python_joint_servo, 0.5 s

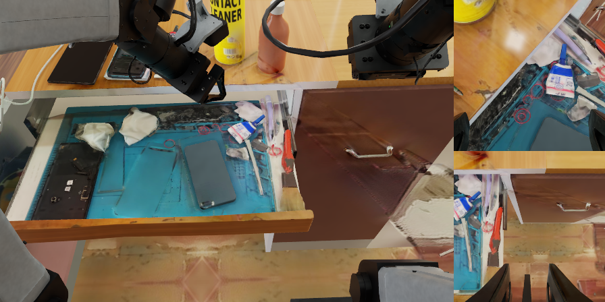R joints -2 65 70 -63 -1 -2, 274 -225 249, 53 0 -85, 0 -100 0, 28. L joints -23 100 74 -32 15 19, 389 10 139, 38 -44 -82, -73 -68 3, 87. Camera -92 -30 545, 62 0 -79, -3 -100 -2
right.servo_j([-0.031, 1.132, 1.224, -1.108, -0.015, -0.027])
right.gripper.move(0.028)
left.servo_j([-0.396, 1.747, 1.292, -0.550, 0.267, 0.336])
left.gripper.move(0.087)

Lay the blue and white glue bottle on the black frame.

left.servo_j([-0.455, 1.784, 1.073, -0.219, 0.347, 0.416])
left.gripper.move(0.086)
